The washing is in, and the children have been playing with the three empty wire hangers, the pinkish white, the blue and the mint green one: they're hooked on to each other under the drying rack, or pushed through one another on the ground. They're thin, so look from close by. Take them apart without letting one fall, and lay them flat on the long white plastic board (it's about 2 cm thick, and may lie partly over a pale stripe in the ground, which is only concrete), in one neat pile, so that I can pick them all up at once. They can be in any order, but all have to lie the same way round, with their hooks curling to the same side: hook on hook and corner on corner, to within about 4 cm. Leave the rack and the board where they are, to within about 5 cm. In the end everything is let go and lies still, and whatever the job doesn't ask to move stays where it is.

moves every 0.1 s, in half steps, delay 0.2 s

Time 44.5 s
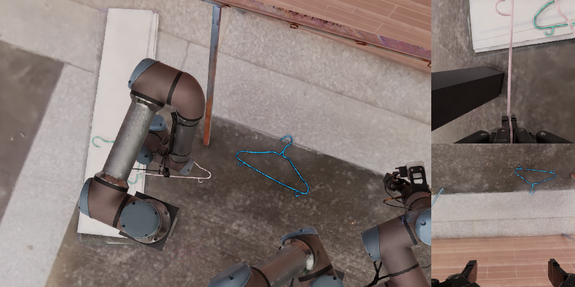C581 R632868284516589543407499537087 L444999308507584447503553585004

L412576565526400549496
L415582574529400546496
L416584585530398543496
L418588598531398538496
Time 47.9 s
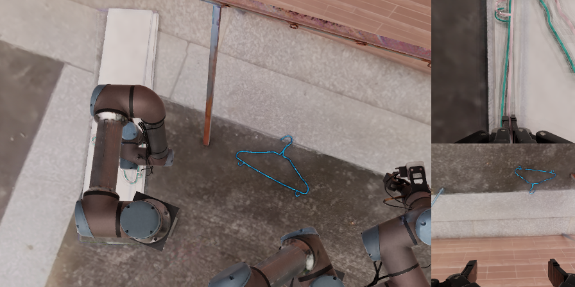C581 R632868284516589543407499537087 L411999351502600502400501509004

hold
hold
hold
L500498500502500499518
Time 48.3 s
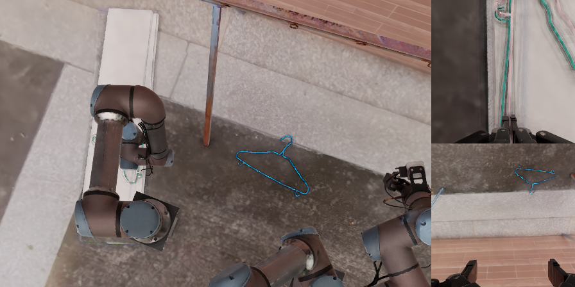C581 R632868284516589543407499537087 L411999351502600502400501509004

L500498500502500499518
L500498500502500499518
L500496500500500500518
L502486499500500500509
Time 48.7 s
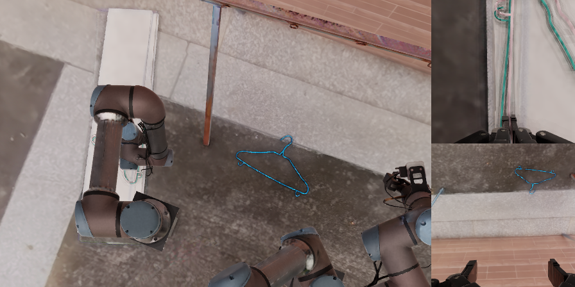C581 R632868284516589543407499537087 L411999351502600503400502509013

L500474500
L501434502
L501398506
L500360504500500500519
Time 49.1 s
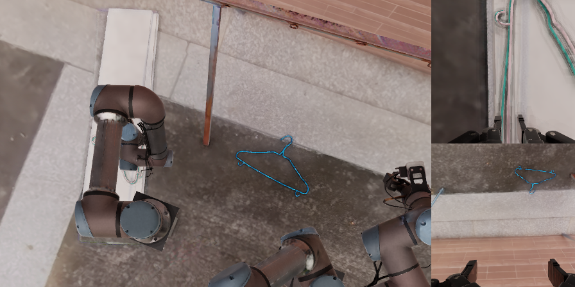C581 R632868284516589543407499537087 L411999350502600502400502509022

L500334504500500500519
L500340504500500500531
L500354504500500500531
L499396503500500500519
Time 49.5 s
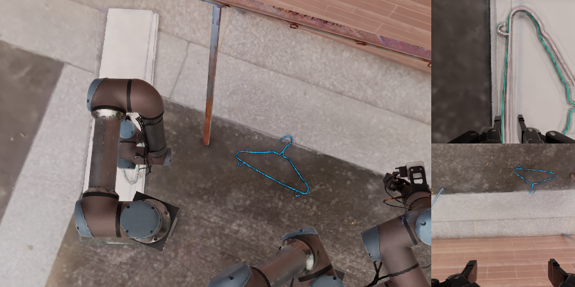C581 R632868284516589543407499537087 L411999351502600502400502509034

L499432503500500500512
L500462504
L500480504
L500490504
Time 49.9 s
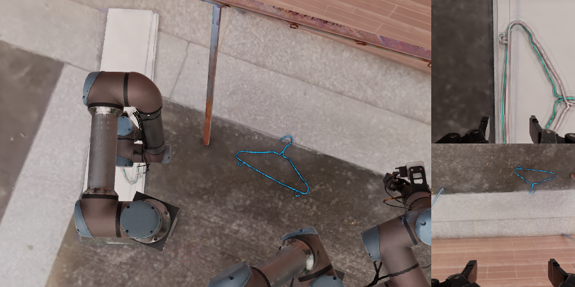C581 R632868284516589543407499537087 L411999350502600502400502509053

L500496504
L500498504
hold
hold
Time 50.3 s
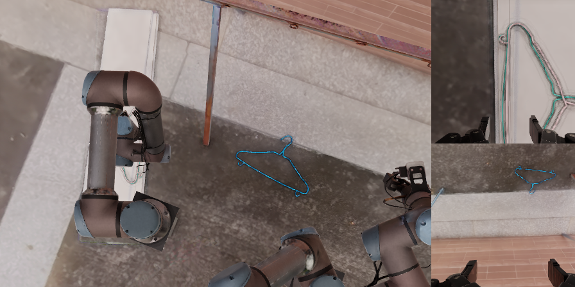C581 R632868284516589543407499537087 L411999351502600502400502509053

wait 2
L517502498500506500500
L535502493497512499500
L578502481494528497500
L615504469490544494500
L661506453484562491500
L694508440481578490500
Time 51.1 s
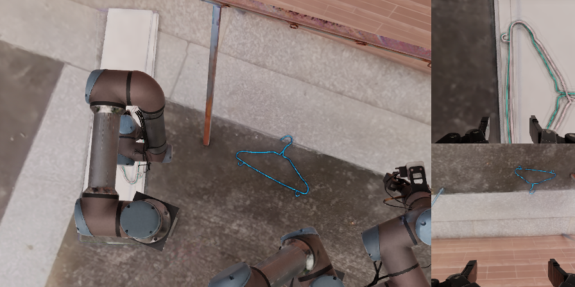C581 R632868284516589543407499537087 L417999351503600501401503516053

L719512431478588489500
L732514425478596489500
L739520425478598489500
L742526426481600490500
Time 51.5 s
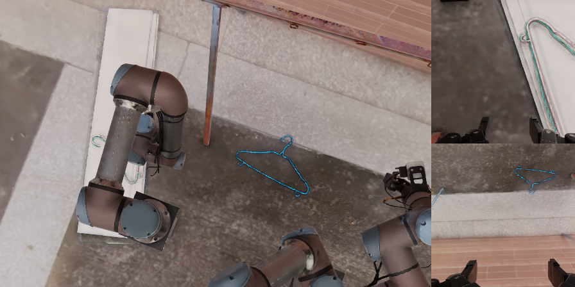C581 R632868284516589543407499537087 L441999345506599492412509546053

L744534439487598489500
L746540447492594489500
L745546463497588490500
L746552474502584492500
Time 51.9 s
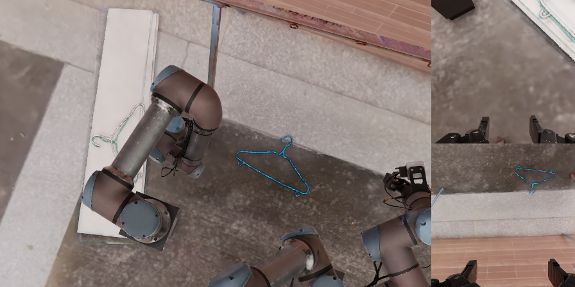C581 R632868284516589543407499537087 L470999338506598483438517577053

L747556487510576493500
L745560497514572493500
L744564508520564494500
L744566516522558495500
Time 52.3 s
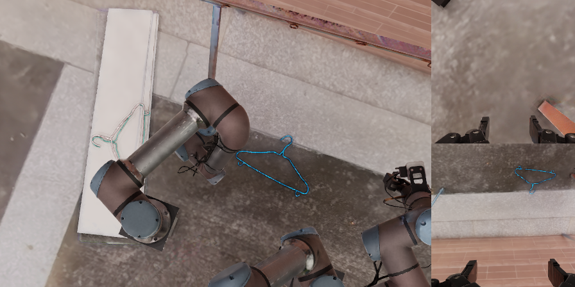C581 R632868284516589543407499537087 L500999336503599483468517593053

L728562520523548497500
L711558522524542499500
L669546519521532500500
L630536515518524500500
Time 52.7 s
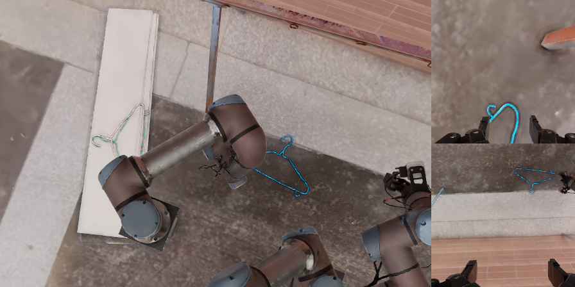C581 R632868284516589543407499537087 L529999339503600492491508599053

L583526508512516501500
L548516504507508501500
L523512501
L508508498
